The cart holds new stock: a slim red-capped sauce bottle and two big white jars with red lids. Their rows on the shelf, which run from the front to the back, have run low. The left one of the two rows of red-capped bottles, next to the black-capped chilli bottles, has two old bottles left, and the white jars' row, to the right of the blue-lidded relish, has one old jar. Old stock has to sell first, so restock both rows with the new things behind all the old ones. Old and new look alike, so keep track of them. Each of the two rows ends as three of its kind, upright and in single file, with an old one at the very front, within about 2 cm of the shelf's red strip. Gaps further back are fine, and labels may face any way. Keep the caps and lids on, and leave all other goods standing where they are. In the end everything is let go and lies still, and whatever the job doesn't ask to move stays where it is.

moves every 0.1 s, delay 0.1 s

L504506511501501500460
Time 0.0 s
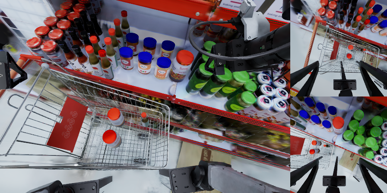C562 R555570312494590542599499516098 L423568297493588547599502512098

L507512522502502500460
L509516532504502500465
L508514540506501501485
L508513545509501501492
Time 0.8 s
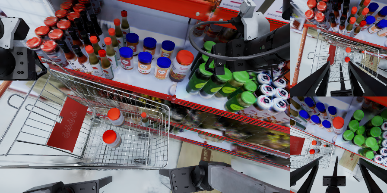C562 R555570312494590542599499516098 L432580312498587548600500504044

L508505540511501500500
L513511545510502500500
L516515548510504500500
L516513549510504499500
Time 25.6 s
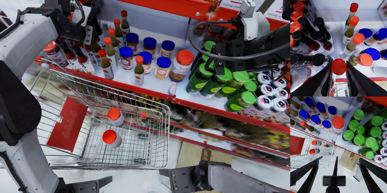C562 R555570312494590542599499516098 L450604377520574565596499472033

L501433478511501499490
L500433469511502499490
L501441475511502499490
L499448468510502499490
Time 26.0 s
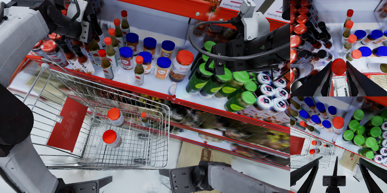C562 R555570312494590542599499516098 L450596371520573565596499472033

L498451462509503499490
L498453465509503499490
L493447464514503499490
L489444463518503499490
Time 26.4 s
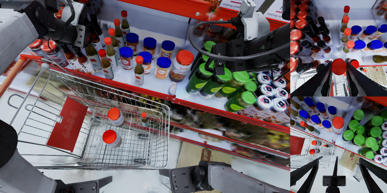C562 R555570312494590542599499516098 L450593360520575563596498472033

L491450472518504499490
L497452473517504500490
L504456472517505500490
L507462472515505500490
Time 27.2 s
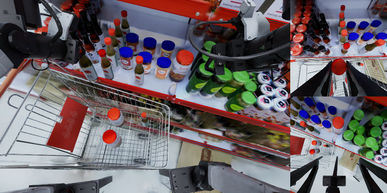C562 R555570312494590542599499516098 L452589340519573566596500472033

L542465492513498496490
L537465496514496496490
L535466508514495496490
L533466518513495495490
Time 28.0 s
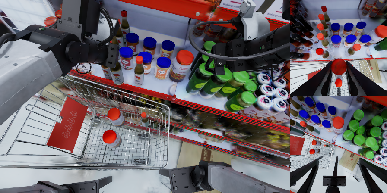C562 R555570312494590542599499516098 L479591342521573565596499471033

L507470540512498497490
L506473540513499496490
L506473538513499496490
L503486529512499496490
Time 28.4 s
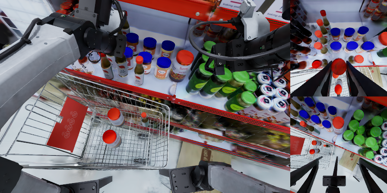C562 R555570312494590542599499516098 L482593353520573565596499472033

L500496519511499497490
L498493514512499497490
L498499514511499497490
L498500514511499497490
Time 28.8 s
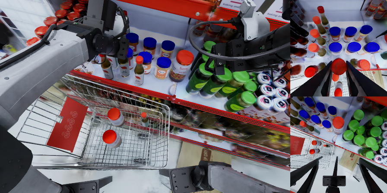C562 R555570312494590542599499516098 L483600355520573565596499472033

L499496516512499496490
L499492516512499496490
L498490512509500497490
L498489509507500498490
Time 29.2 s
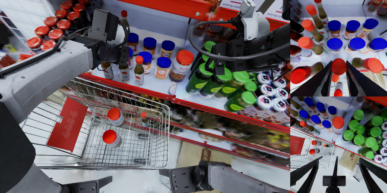C562 R555570312494590542599499516098 L483608356520574565596499472033

L497489506506500498490
L497491504505501499490
L497494502503501499490
L496497501
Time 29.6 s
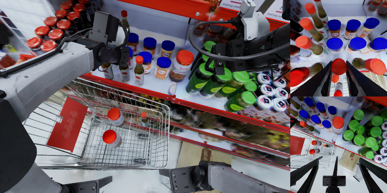C562 R555570312494590542599499516098 L483609356520574565596499472033

L496499499501501500490
L495502498500501500490
L495505496498501501490
L495505496
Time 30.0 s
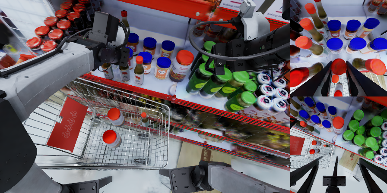C562 R555570312494590542599499516098 L483609356520573565596499472033

L495505496
L495505496
L495505496
L495505496
L495505496
L495505496
L496505496
L496505496
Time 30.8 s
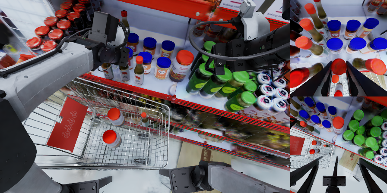C562 R555570312494590542599499516098 L483609356520573565596499471033

L496505496
L496505496
L496505496498500501526
L496505496498500501526
L497505496498500501523
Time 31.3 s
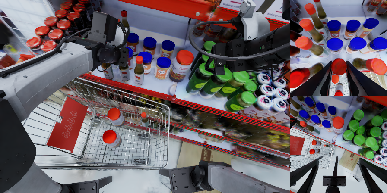C562 R555570312494590542599499516098 L483609356521574564596499471045

L500499498
L503495500
L503495500
L501472491504501499500
L500448483506501498500
L498436477507501497500
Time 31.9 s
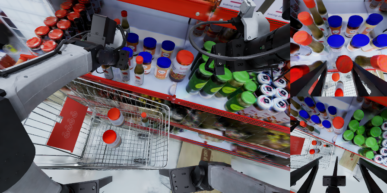C562 R555570312494590542599499516098 L481611354520575563596499471057

L498429476508501497500
L510451474509507496500
L521476471508512495500
L527504471506516495500
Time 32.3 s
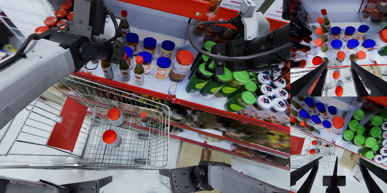C562 R555570312494590542599499516098 L480595347522570568595499470057

L529516475506517495500
L532516481508517494500
L532511484511516493500
L532505486513516493500
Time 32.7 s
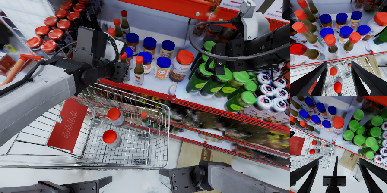C562 R555570312494590542599499516098 L484608336532572562591496458057

L532502487514515492500
L531502490513514492500
L530504491511513493500
L529505493510513493500
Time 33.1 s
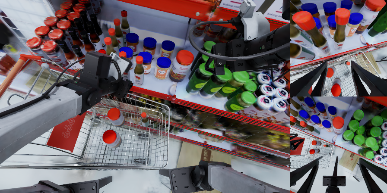C562 R555570312494590542599499516098 L489619329541569559585494448057

L528510493509513494500
L528518490508513494500
L529524486507514494500
L530523484507515494500
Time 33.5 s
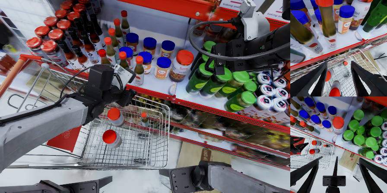C562 R555570312494590542599499516098 L493627324549566557579493440057

L529521487509516493500
L528520490510516492500
L527522491510516492500
L525523495510511492500
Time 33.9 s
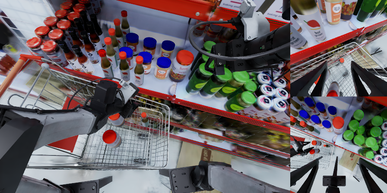C562 R555570312494590542599499516098 L497641317557565550572491431057

L523523498511507492500
L521523501511503491500
L519523504511501491500
L517522508510501491500
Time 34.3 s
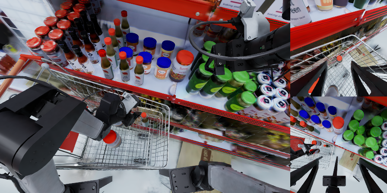C562 R555570312494590542599499516098 L500656313561563548567491427057

L515522510510500491500
L514512512509500492500
L514511511509500492500
L513509510508500493500
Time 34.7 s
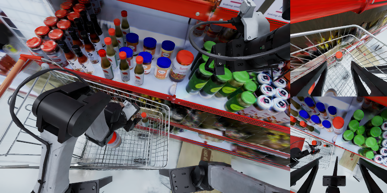C562 R555570312494590542599499516098 L500669312562561549567490427057

L512514507507501494500
L510514504504501495500
L511506505504501495500
L510503505504501495500
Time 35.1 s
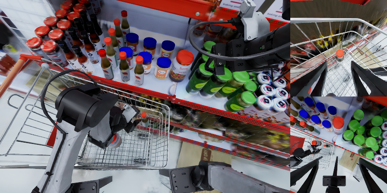C562 R555570312494590542599499516098 L500676312563559551568491427057

L510502503503501495500
L509505501502501496500
L508505500501501497500
L508504501501501497500
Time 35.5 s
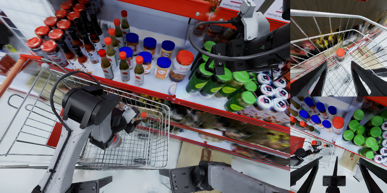C562 R555570312494590542599499516098 L500679312563557552568491427057

L508504501501501497500
L508505500501501497500
L508505500501501497500
L508502500501501497500
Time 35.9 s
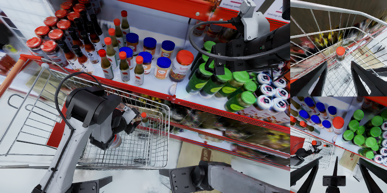C562 R555570312494590542599499516098 L500681311563558552568491427057

L508499502502501497500
L509497502502501496500
L509497502502501497500
L509498501501501497500
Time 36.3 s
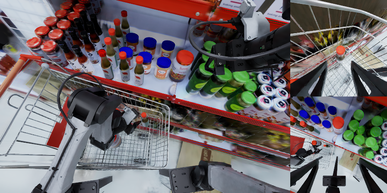C562 R555570312494590542599499516098 L500682311563558552568491427057

L508497501501501497500
L508498502501500497500
L508498501501501497500
L508498501501501497500
L508498501501501497500
L508498501501501497500
L509498501501501497500
L509498501501501497500
L508498501501501497500
L508498501501501497500
L508498501501501497500
L508498501501501497500
L508498501501501497500
L508498501
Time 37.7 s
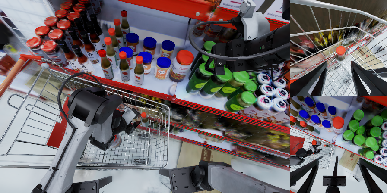C562 R555570312494590542599499516098 L500682312564557552568491427057

L506498500
L504499499
L502499499
L502500499
